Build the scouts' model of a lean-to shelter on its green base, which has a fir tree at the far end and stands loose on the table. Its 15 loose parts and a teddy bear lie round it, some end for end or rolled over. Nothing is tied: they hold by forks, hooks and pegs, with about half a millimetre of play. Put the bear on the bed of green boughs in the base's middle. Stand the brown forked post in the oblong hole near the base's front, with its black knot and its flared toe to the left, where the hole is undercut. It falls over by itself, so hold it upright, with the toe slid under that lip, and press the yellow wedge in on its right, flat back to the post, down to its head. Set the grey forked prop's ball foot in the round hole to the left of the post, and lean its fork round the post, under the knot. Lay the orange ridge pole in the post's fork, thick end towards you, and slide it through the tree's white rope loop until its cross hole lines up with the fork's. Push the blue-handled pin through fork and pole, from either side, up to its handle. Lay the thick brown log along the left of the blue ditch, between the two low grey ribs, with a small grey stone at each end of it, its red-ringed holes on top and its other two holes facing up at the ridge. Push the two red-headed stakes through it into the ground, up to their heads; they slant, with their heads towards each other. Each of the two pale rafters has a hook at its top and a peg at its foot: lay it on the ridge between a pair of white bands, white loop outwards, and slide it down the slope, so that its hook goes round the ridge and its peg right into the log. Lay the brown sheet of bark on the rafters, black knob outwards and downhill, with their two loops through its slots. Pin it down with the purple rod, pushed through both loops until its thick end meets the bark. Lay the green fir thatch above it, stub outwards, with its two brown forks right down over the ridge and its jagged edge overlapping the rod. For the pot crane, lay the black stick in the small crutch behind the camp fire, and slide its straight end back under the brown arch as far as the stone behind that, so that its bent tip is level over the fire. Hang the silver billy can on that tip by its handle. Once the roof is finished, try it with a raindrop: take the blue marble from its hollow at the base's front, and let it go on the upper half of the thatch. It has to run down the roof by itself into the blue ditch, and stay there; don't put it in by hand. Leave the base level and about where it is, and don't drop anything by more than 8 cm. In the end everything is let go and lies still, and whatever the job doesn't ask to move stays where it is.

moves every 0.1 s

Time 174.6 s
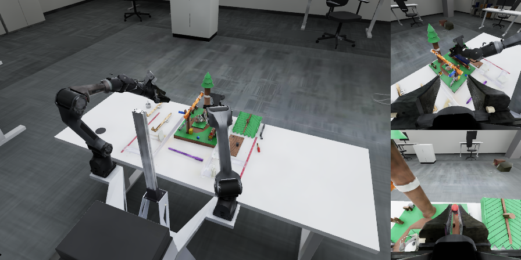C538 R538704559537543583592497461012 L464665521576554537543501410058

R502497501
hold
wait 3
R503501500
R505503501501501499490
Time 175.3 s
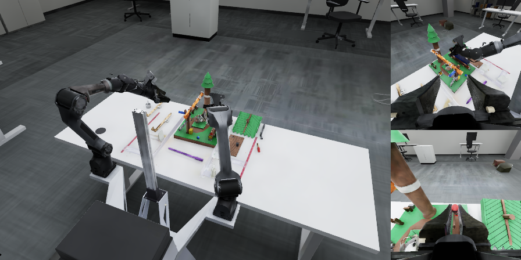C538 R538703559537542583592497461012 L464665521576554537543501410058

R506504502
R506506502501501498490
R505508501
R504508500
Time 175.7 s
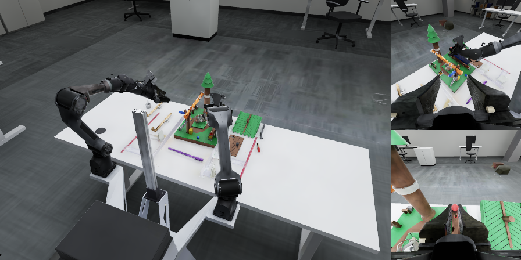C538 R539703560538539584592496460012 L464665521576554537543501410058

R503506499
R503506499
R503507500
R502508500
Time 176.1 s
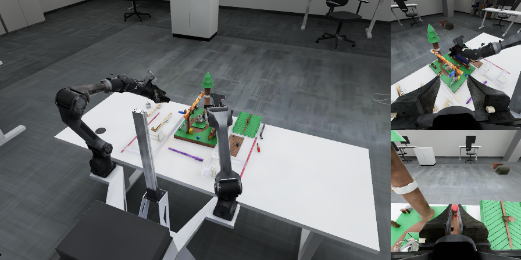C538 R539704560538540584592496460012 L464665521576554537543501410058

R501507500
R501505501
R501505501
R501506501
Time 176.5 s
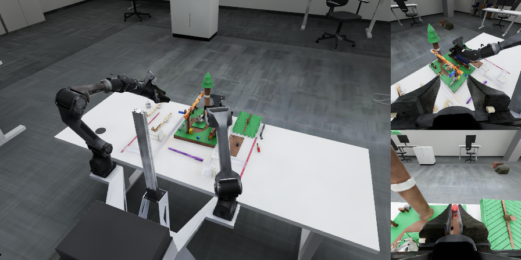C538 R539705560538540583592496460012 L464665521576554537543501410058

R501506501
R501508502
R501507501
R501507500
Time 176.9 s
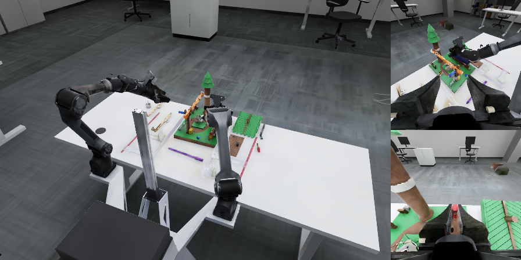C538 R540705561538539584592496460012 L464665521576554537543501410058

R501507499
R501507499
R501507499
R501507499
R501507499
R501506499
R500506499
R500506499
R500505499
R500505499
R500505499
R500504499
R500504499
R500504499
R500504499
R500504499
R500504499
R500503499
R500503499
R500503499
R500503499
R500503499
R500503499
R500502499
R500502499
R500503499
R500502500
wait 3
R499498500
R498494500502500500490
R498491499
R498488499
R497489499
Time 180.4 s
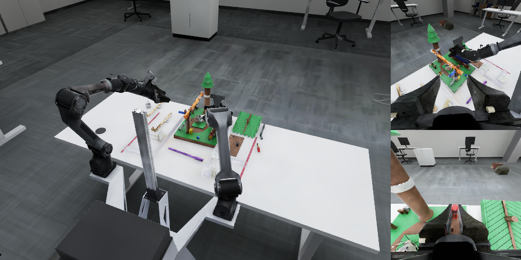C538 R540705561539538584591496460012 L464665521576554537543501410058

R497490499
R497490500
R497490500
R496488497500500500490
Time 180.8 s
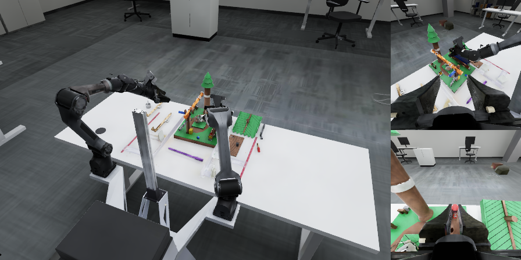C538 R540705560539539584591496460012 L464665521576554537543501410058

R495486495498499501490
R495487497
R494486500
R495485502
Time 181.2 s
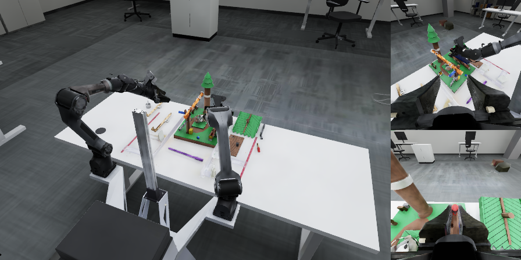C538 R540706559538542582591496460012 L464665521576554537543501410058

R495485502
R495484502
R495484502
R495486502
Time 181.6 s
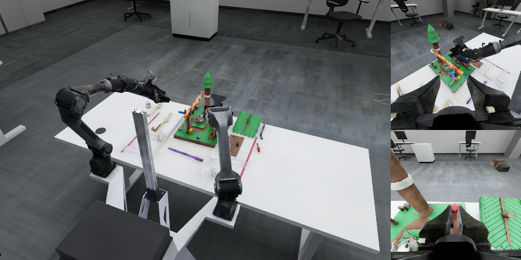C538 R540705559538543582591496460012 L464665521576554537543501410058

R496487502503500499490
R497489502503500499490
R498490502
R499491502
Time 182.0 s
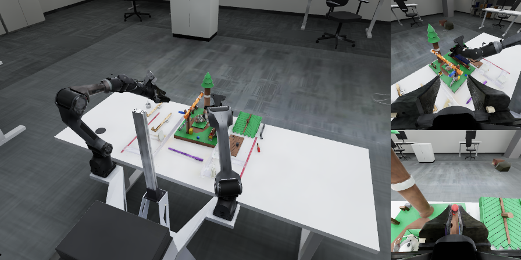C538 R539705559538543582592496460012 L464665521576554537543501410058

R500491502
R501493502
R502493502
R502494502
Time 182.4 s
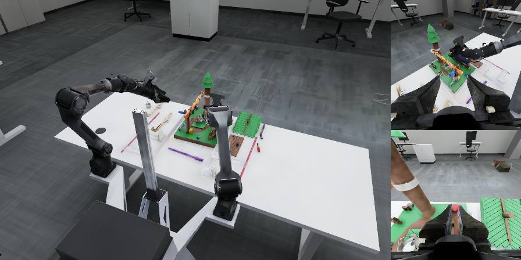C538 R538704559537542582592496460012 L464665521576554537543501410058

R502495502
R502496501
R501498501
hold
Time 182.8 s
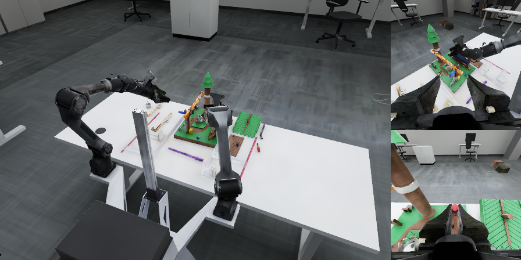C538 R539703559538541583591497460012 L464665521576554537543501410058

hold
hold
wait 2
R502503500
R503506501498500500490
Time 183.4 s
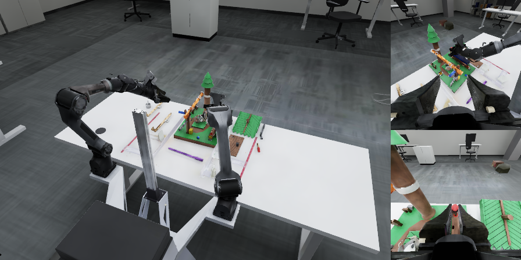C538 R539703559538541583592496460012 L464665521576554537543501410058

R504508501
R504510501497500501490
R503511500497500501490
R502511499496500501490
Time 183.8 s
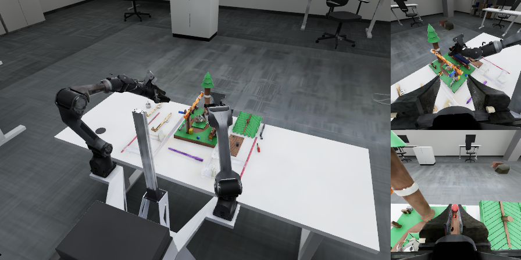C538 R539702560538540583592496460012 L464665521576554537543501410058

R501511499497500501490
R501510499497500501490
R501510499
R501510500
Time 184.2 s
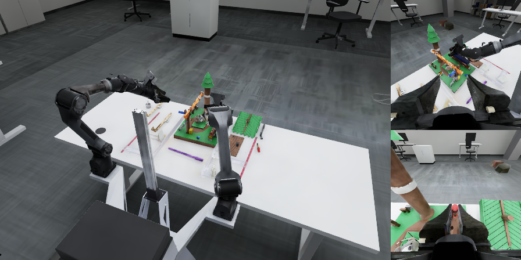C538 R539704560538542582592496460012 L464665521576554537543501410058

R501508501
R501506501
R501505501
R501505501
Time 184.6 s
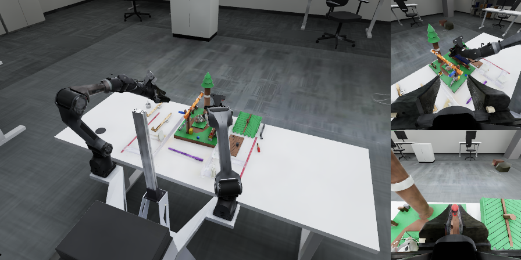C538 R540706560538543582592496460012 L464665521576554537543501410058

R501506501
R501506501
R501504501
hold
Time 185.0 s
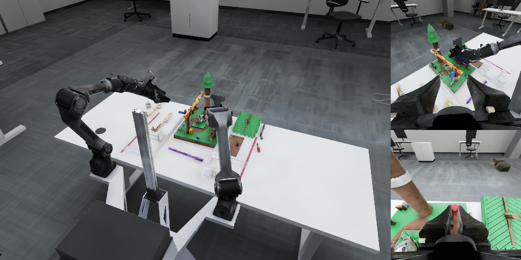C538 R540708560538544582592495460012 L464665521576554537543501410058

hold
hold
hold
hold
hold
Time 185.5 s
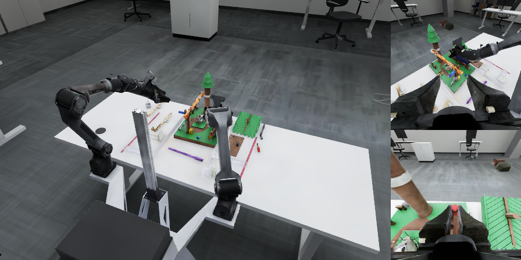C538 R540708560538543582592496460012 L464665521576554537543501410058

hold
R501503501
R501507502
R501510503
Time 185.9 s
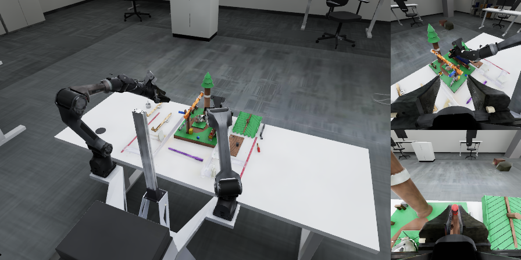C538 R540709561537544582592496460012 L464665521576554537543501410058

R502511503
R502510503
R501509503
R501507502
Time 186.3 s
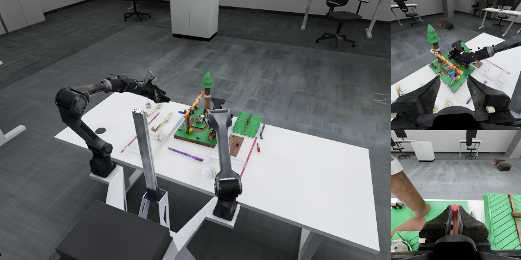C538 R540713562537544582592496460012 L464665521576554537543501410058

R501506502
R501507502
R501507502
R501504501
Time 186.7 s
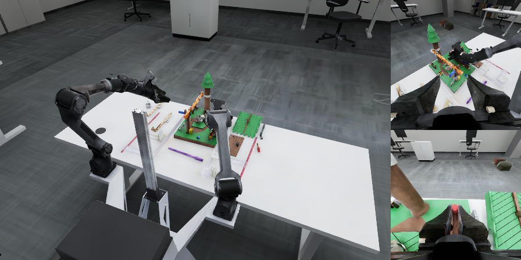C538 R540715562538544582592496460012 L464665521576554537543501410058

hold
hold
hold
R500499500500500500514
R499498500500500500512
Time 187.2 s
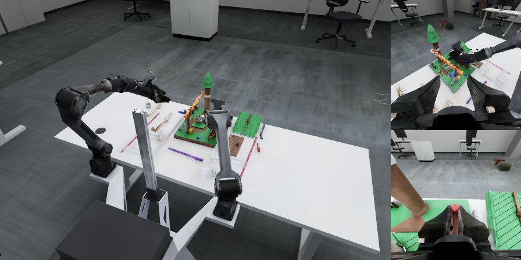C538 R540715562538543582592496460018 L464665521576554537543501410058

R494494491500500500509
R490489481
R488482474500498501500
R487477472500496502500
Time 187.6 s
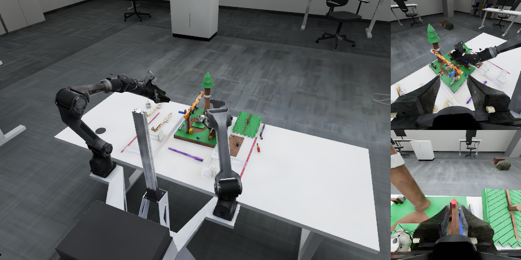C538 R539713557537544581592495461023 L464665521576554537543501410058

R500472481497489505500
R512469490494483507500
R535477481485484506506
R553486467478487502506
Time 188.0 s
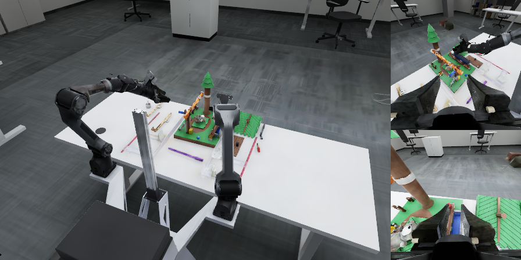C538 R546703552522552582597499474027 L464665521576554537543501410058

R562499451473494498506
R565508443471500496500
R561515435471503495500
R558518431471504495500
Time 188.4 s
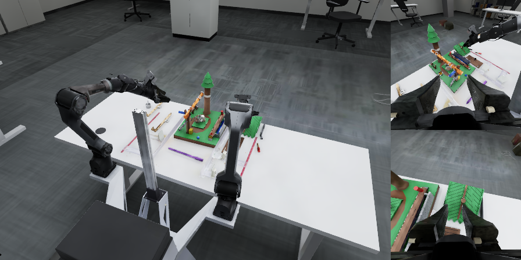C538 R568704535524573564597488477031 L464665521576554537543501410058

R549522425471503498505
R541526421471500501505
R526526419473496507505
R514524420475493512500
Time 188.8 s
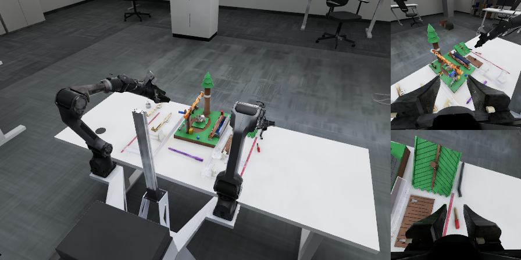C538 R583711510524589540597483481037 L464665521576554537543501410058

R497518435481490514500
R485514449486487514500
R485516471492491511500
R490519485496495507500
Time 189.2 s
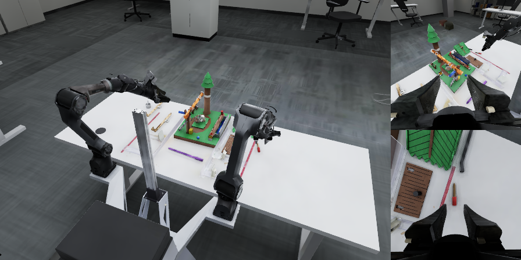C538 R583715496510595528599492492038 L464665521576554537543501410058

R496516494498499504500
R498514495499501503500
R498509497
R497505498
